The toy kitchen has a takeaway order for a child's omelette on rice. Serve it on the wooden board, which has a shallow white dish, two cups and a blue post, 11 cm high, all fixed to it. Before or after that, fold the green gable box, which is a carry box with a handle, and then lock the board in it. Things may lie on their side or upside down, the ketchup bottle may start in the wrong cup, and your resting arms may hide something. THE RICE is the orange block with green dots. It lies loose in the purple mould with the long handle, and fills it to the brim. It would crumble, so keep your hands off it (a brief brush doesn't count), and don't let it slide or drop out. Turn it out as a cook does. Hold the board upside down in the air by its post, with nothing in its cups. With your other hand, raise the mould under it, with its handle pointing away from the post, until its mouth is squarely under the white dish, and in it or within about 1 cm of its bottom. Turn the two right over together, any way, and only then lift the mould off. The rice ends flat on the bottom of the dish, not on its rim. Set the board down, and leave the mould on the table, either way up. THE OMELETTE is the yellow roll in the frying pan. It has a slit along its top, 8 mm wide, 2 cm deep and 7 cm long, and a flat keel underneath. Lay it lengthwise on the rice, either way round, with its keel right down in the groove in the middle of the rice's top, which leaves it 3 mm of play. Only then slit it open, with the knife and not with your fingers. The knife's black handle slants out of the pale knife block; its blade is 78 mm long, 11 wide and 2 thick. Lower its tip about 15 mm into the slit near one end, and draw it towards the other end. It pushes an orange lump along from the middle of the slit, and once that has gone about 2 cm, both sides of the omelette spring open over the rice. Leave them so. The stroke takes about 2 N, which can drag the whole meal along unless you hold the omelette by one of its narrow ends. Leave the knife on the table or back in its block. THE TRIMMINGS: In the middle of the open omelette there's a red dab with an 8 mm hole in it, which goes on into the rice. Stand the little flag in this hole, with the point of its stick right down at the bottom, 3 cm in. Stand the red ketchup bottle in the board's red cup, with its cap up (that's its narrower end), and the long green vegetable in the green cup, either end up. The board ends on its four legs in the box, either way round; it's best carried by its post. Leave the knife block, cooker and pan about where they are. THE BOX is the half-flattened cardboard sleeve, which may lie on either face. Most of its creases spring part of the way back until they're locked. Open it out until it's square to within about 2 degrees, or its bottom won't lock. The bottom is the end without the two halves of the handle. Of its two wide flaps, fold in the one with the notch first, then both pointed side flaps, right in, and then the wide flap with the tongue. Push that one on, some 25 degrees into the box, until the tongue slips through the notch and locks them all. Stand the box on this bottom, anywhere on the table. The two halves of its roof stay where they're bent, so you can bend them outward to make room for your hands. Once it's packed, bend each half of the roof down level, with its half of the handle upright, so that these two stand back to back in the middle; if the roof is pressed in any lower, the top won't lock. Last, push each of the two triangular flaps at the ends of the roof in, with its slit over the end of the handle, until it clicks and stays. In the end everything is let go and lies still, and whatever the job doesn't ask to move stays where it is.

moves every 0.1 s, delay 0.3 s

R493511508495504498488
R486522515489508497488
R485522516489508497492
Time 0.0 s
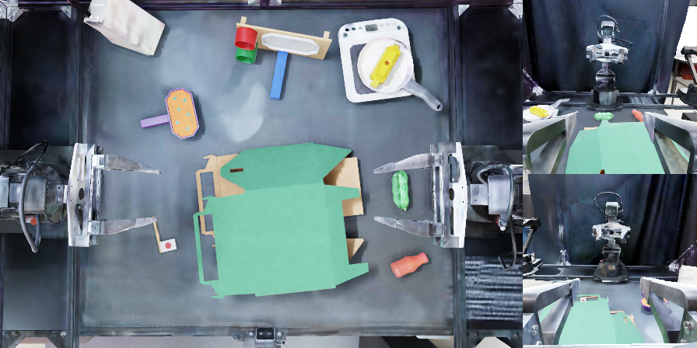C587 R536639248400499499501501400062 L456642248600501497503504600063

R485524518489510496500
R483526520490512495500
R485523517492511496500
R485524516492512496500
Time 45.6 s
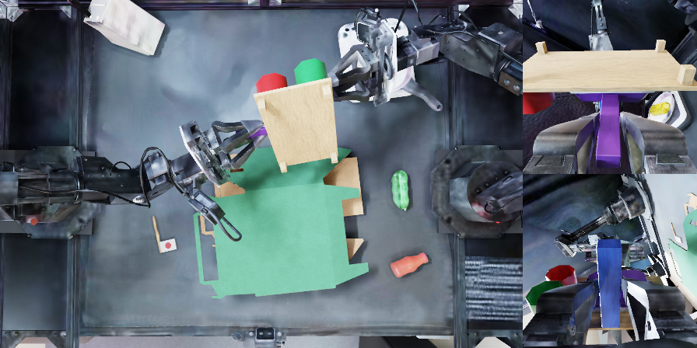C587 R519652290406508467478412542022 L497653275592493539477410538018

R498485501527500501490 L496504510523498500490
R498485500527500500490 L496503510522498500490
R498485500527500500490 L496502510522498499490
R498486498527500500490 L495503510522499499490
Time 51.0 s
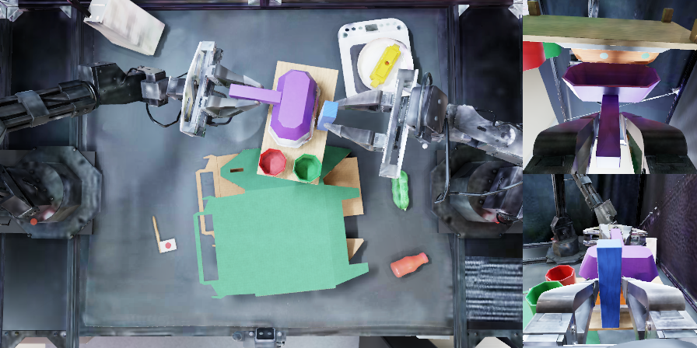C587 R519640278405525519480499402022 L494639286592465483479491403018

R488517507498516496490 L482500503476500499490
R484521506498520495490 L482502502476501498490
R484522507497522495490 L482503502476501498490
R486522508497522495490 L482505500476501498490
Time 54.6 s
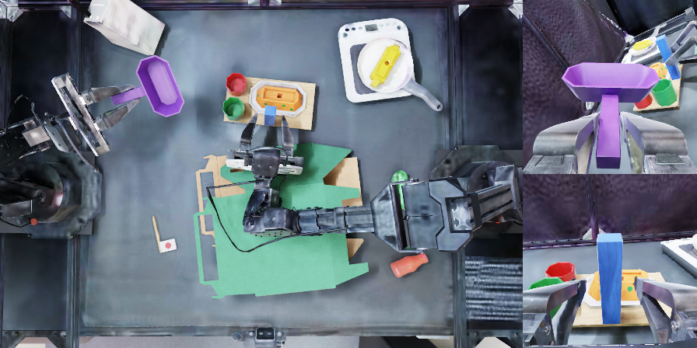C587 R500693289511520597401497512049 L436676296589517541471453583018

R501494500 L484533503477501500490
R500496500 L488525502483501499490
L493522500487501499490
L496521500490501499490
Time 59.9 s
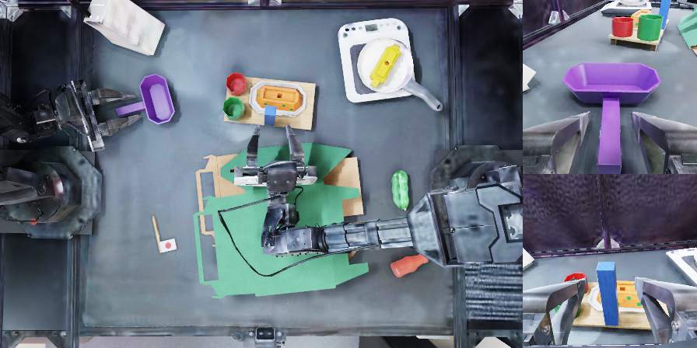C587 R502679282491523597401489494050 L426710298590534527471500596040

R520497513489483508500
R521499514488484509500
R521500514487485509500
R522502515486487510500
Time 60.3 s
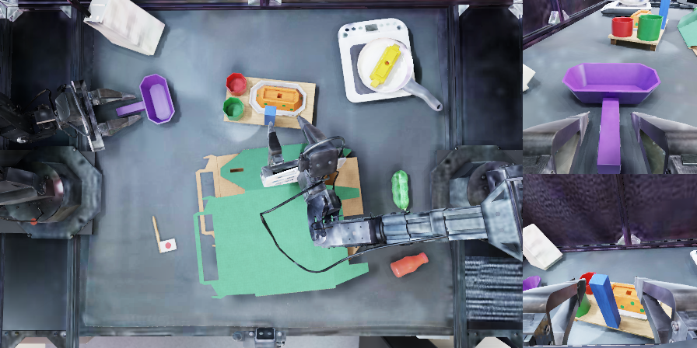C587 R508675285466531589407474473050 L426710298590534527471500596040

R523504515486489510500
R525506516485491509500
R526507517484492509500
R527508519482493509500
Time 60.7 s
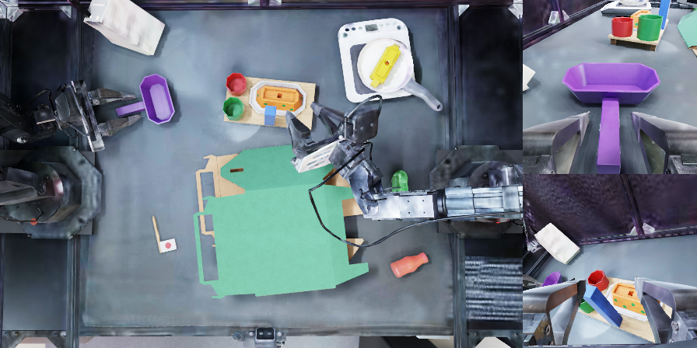C587 R515672290447537576418454465050 L426710298590534527471500596040

R528509520482495508500
R530512520481496506500
R531513520480497505500
R532514521478499503500
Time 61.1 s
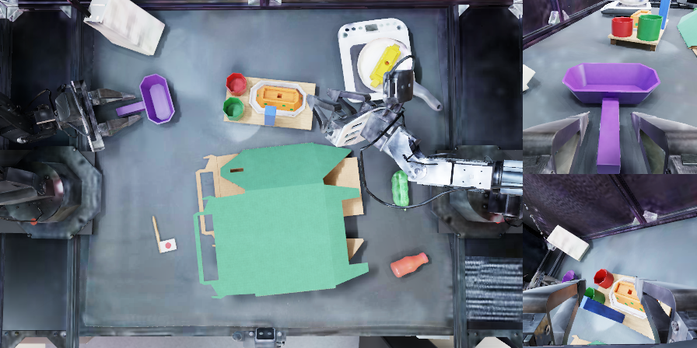C587 R522671296436542564429437470050 L426710298590534527471500596040

R532515522478500501500
R531516521476502499500
R530516521475502498500
R527512522477501496500
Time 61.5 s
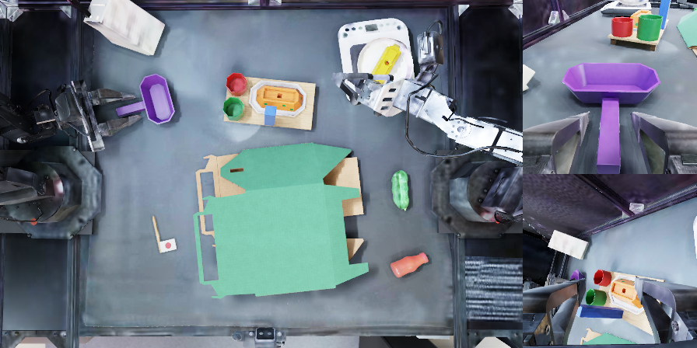C587 R534671304430549551437423488050 L426710298590534527471500596040

R525511522477501495500
R523512521476501494500
R522513519476501494500
R521512519476501494500
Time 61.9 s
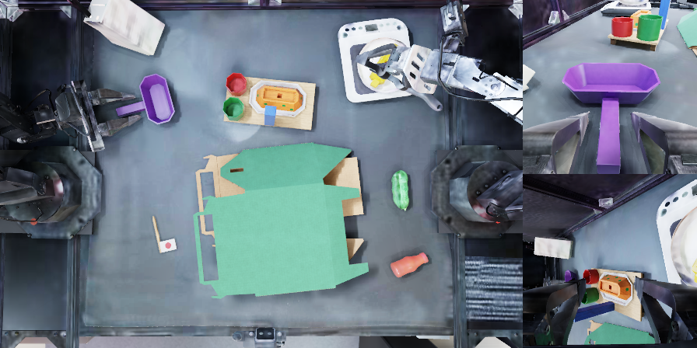C587 R545674311432563537436424512050 L426710298590534527471500596040

R520513519475501493500
R518513518476500493500
R518514517476500492500
R518513515476499492500
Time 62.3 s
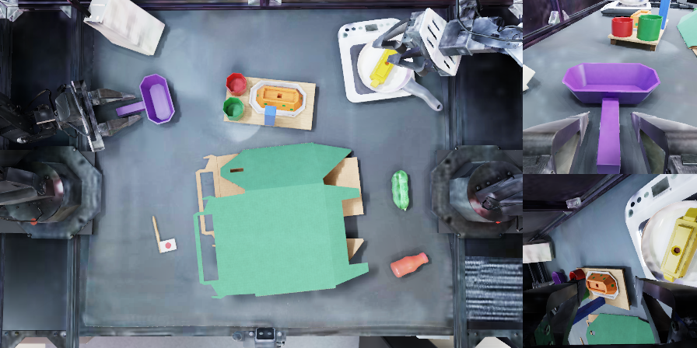C587 R552676316437574522432433530050 L426710298590534527471500596040

R517514515476499491500
R516514514477498491500
R515515514477498490500
R515517512477498490500
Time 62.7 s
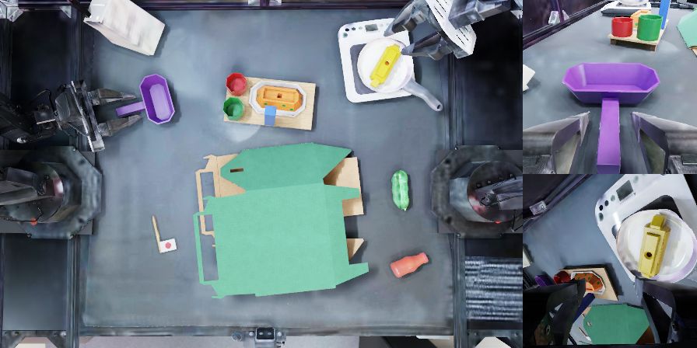C587 R559678320445584500426451545050 L426710298590534527471500596040

R514518512478498490500
R512521509478498490500
R511524507478497489500
R505523502484498493500
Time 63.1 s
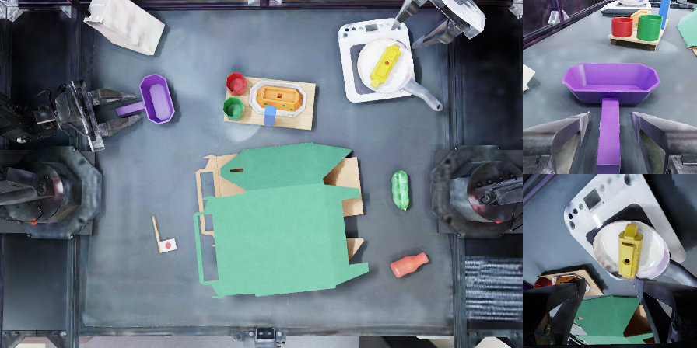C587 R566683325458587475419477554050 L426710298590534527471500596040

R499521498490498496500
R495518496494499499500
R494516496495499499500
R493515495495499500500
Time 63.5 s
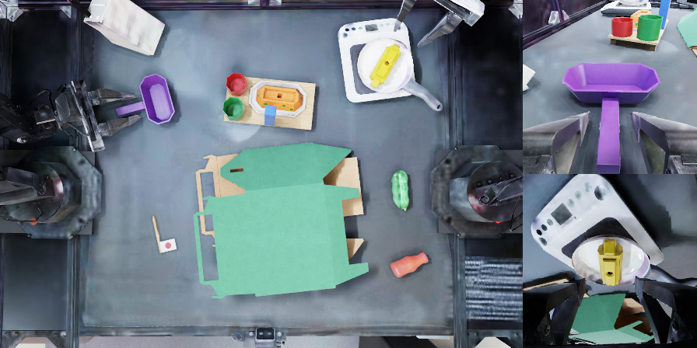C587 R569689325468585458416495555050 L426710298590534527471500596040

R494515494495500500500
R495514494495500500500
R494515492495500500500
R494514491495499500500
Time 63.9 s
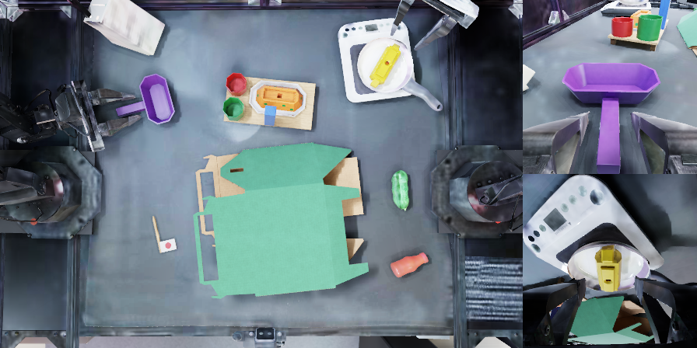C587 R568692325469585456416497554050 L426710298590534527471500596040

R494512492495499500500
R496510494495500500500
R496508494496500500500
R496508495496500500500
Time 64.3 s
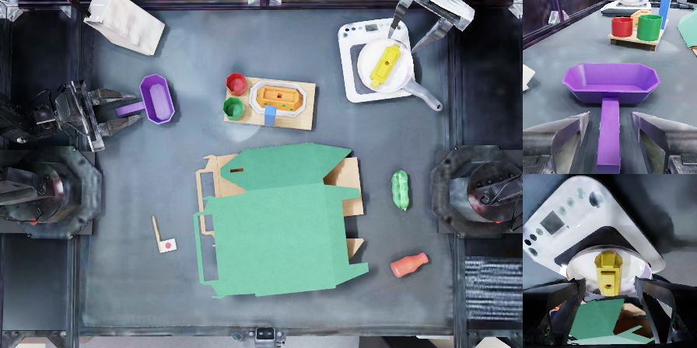C587 R568694324470584455416498554050 L426710298590534527471500596040

R496507494496500500500
R497507495496500500500
R498505495497500500500
R498503497
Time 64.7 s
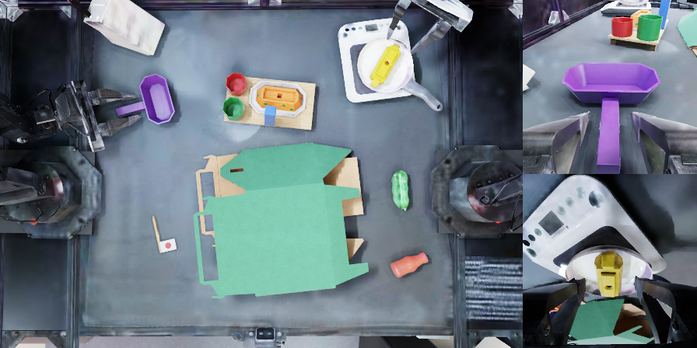C587 R568695324470584455416499554050 L426710298590534527471500596040

R499502498
hold
hold
hold
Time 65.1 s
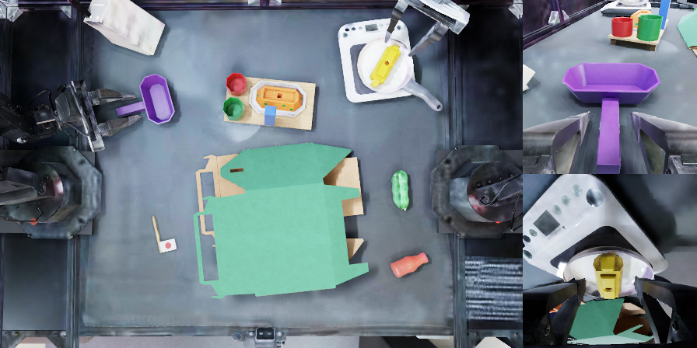C587 R567696323470583453416500554050 L426710298590534527471500596040

hold
R496509494
R493517489
R492517490
R494513492
R497507496
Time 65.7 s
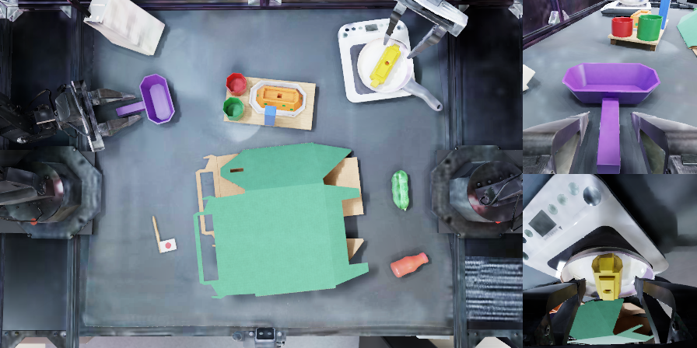C587 R566698322470582452416501554050 L426710298590534527471500596040

R498505498
R499503499
R499503500
R500501500501499501476
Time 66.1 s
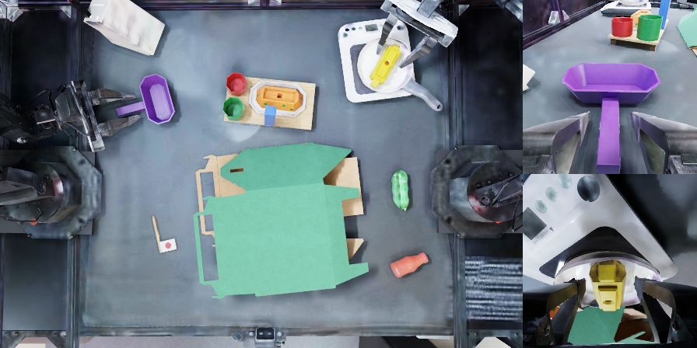C587 R564702319470583452416501555050 L426710298590534527471500596040

R500501500500499501476
R501500501500499501486
R500500501500499501492
R500500501501500500492
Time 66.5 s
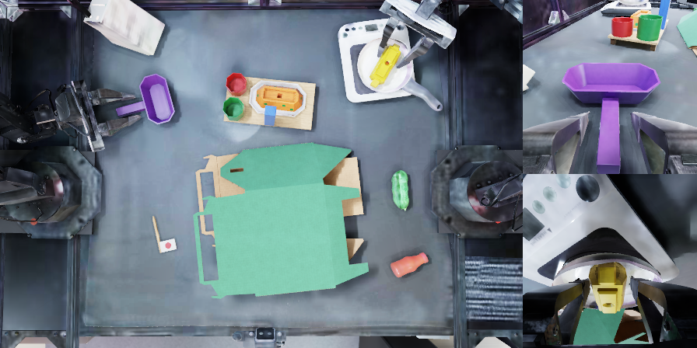C587 R564703319470582452416501554035 L426710298590534527471500596040

R500500501501500500492
R500489501
R501479501
R500469502
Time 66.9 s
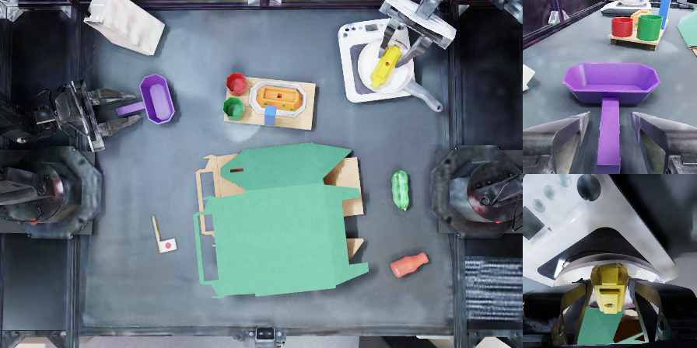C587 R564703318470582452416501554035 L426710298590534527471500596040

R499463504
R499472505
R499483505
R499490505
R499491504
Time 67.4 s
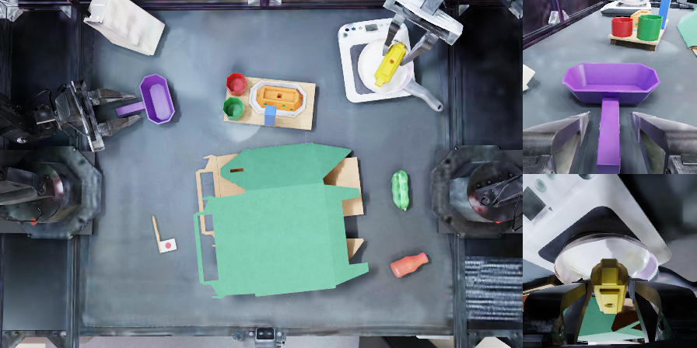C587 R564695318470582450415502553035 L426710298590534527471500596040

R499492504
R499493504
R500496502
R500498501
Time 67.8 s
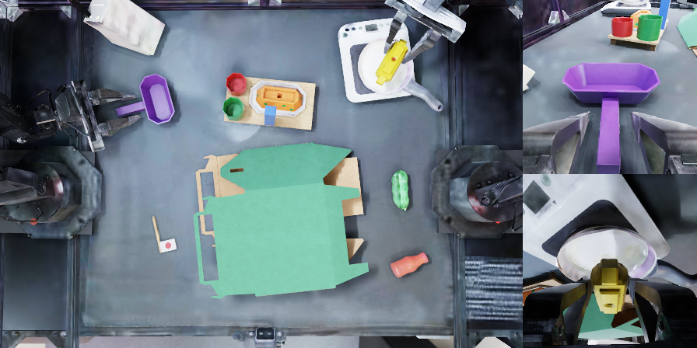C587 R564694318470582451415501553035 L426710298590534527471500596040

hold
hold
hold
R496492498508498500490 L489490497
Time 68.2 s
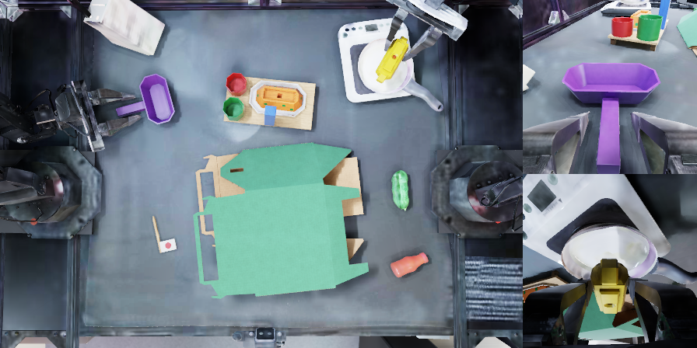C587 R564692319470583452415500553035 L426710298590534527471500596040

R492485496516496500490 L477480494
R489483492520493500490 L471477506
R488488488520491500490 L473479518501501500500
R492495491513494499490 L484488516502503500500
R494498492511495500490 L499488522503503499500
R495500492510494500490 L512486529502502499500
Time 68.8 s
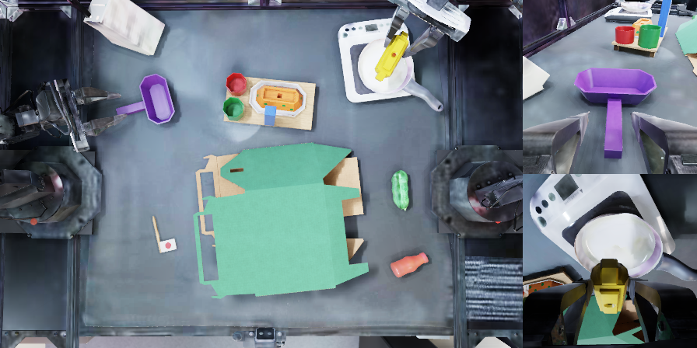C587 R561686318472591470413488547035 L418703298590533527470502595040

R493498492512493500490 L519483535502502498500
R492498491513493500490 L526479530503502498512
R491498492513493500490 L528475525503501498512
R492499492513492500490 L531472522503501498507
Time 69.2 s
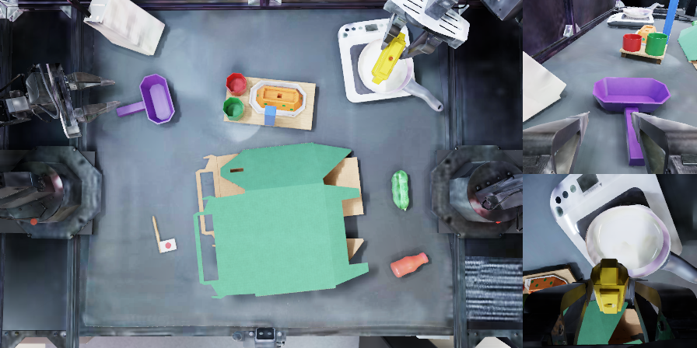C587 R559683317472595483410481540035 L420700306592532524473503596040

R495502494508494500490 L521480516503500499500
R495502493508494500490 L522479512503500499500
R495502494510494500490 L525476510503499499500
R492500492512492501490 L533471507503501498500
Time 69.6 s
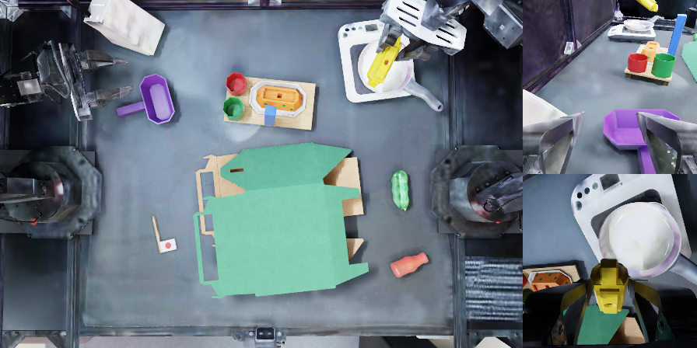C587 R556680315472596495408474531035 L428693311593530523475503597051

R494503493508494500490 L524478506503500498500
R494503494508494500490 L523477503503500498500
R494503494510493500490 L525474501
R492501493512492501490 L532469496503500498500
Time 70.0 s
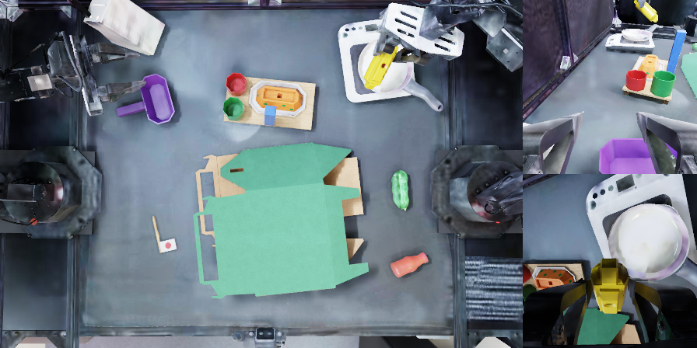C587 R553678313469595507407468521035 L438686311593529522477502597051

R494503495508494500490 L524477498503500498500
R494503495508493501490 L523477497502500498500
R494503494510493501490 L524474495
R491501494512491502490 L531469488502500497500
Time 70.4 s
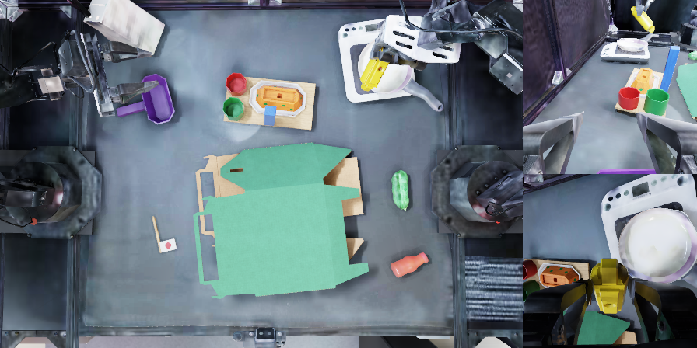C587 R551676312467593515407465512035 L445681309593528522477502597051

R493504495508493501490 L523476493503500497500
R493504495508493500490 L522476492502500497500
R493503494510493500490 L523473490501499497500
R490502493512491501490 L529470482501500497500
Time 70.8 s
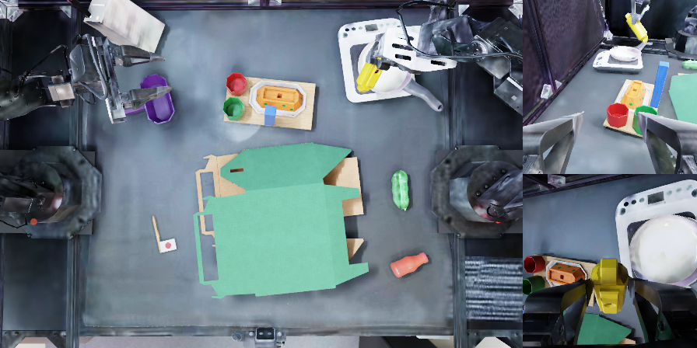C587 R548674310462589524408461501035 L452675305594527521478502597051

R493505494508494501490 L522476488502500497500
R493505495508494501490 L520477487502499497500
R492503495509493501490 L521474484501499497500
R489502493511491502490 L526472475501500497500
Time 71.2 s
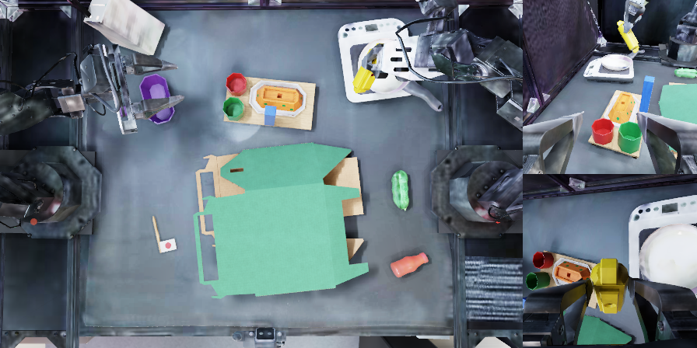C587 R545671309457584532410458489035 L459669298594527520479501598051

R492505495507493501490 L520476483501500497500
R492505495508492501490 L519477484501499497500
R490503494510492502490 L520475481501499497500
R488502492512491502490 L523474474501500496500
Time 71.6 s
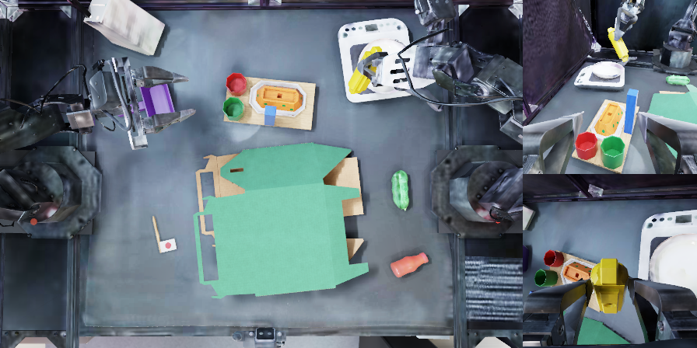C587 R543669307451579538413456478035 L465664291594526520479501598051

R486500490514489503490 L523475471500501496500
R484500489516487504490 L522475471499500496500
R481498489517486506490 L522476473499500497500
R480498488518486506490 L522479475498500497500
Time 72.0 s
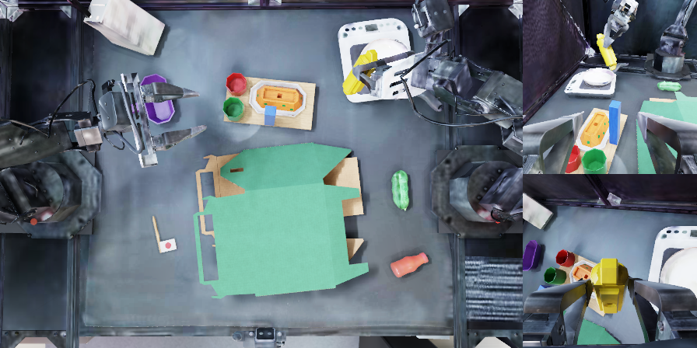C587 R539667305444571543417456465035 L471660283595525521479500598051

R480497487518486506490 L531483485497499496500
R479497485518485507490 L540490491496499497500
R478497485517484507490 L531491497497499497500
R478497485517485507490 L518490498499499497500
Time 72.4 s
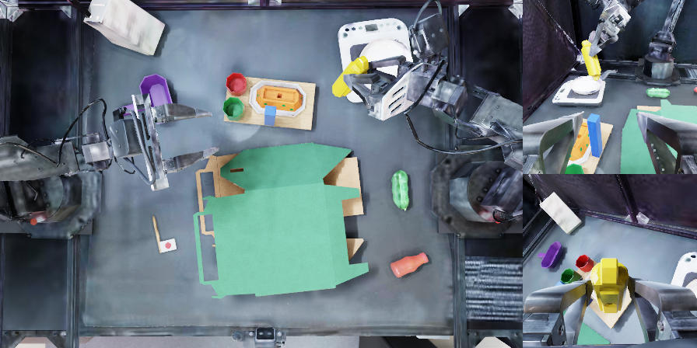C587 R533662301430553548430459442035 L478655273595523520480498598051

R477498483516484507490 L510488500
R477500483515484507490 L508489499
R476501481515483507490 L507488499500501497500
R475501481515483507490 L507490499
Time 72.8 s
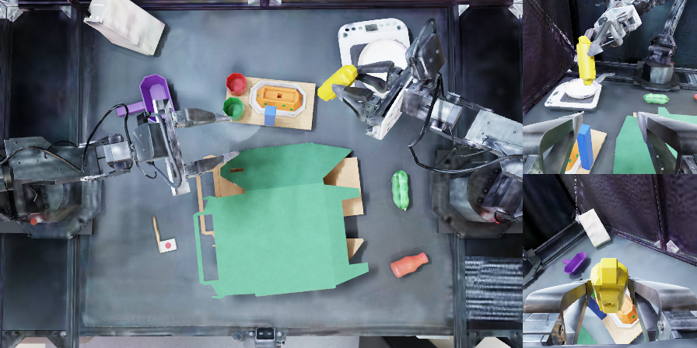C587 R526656297417533545445466424035 L484656273595524521478500598051

R474502480514483508490 L505492499
R474502479513483508490 L503495500
R475502480512482509490 L501497500
R475503480511482509490
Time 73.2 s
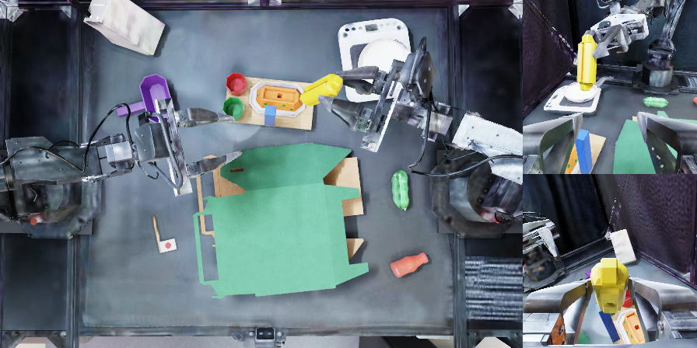C587 R519652292408517535462475411035 L485654272595522521479500598051

R475499482510482510490
R475497485509483511490
R483500491506488508490
R485502493505489507490
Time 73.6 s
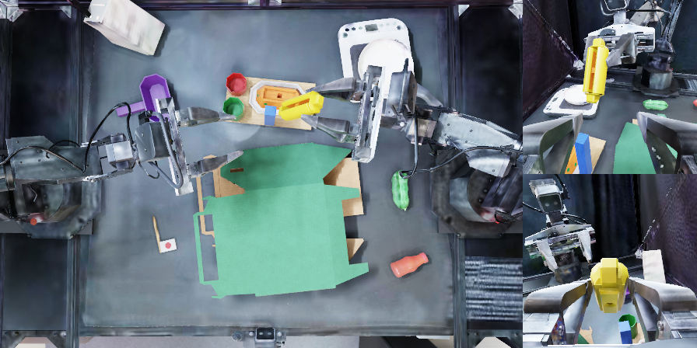C587 R509649283401499513487487402035 L486653273595521521479500598051

R485503492504489507490
R485503493504489507490
R490505496502493504490
R492506498501495503490
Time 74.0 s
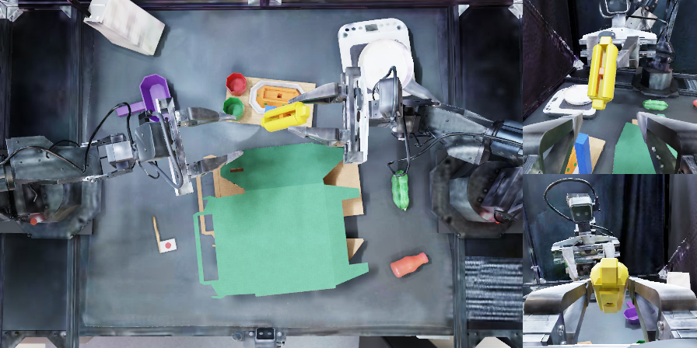C587 R504646279401489499502493400035 L486653272595521521479500598051

R492508498501495503490
R491509498501494503490
R491510499500494503490
R492509499500494503490
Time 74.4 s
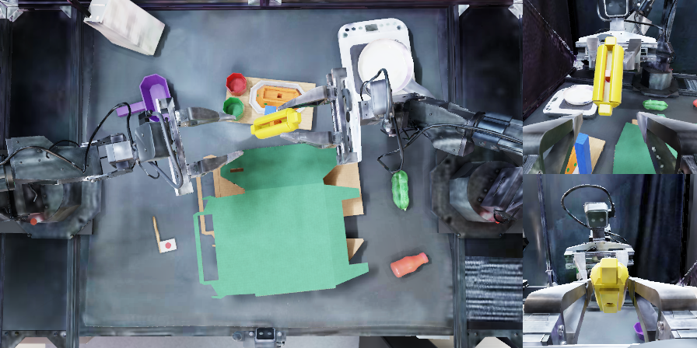C587 R501646276402483489511497401035 L486653272596521521479500598051

R493509498500494503490
R495509500500496502490
R497508502
R498507503
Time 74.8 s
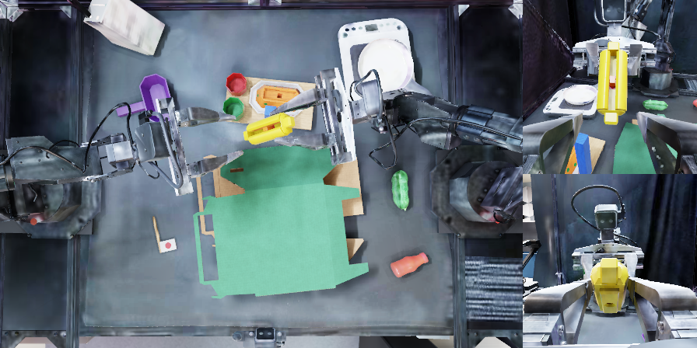C587 R498646274404479481520499402035 L486653272595521521479500598051

R498507504
R499507504
R499507503
R499506503
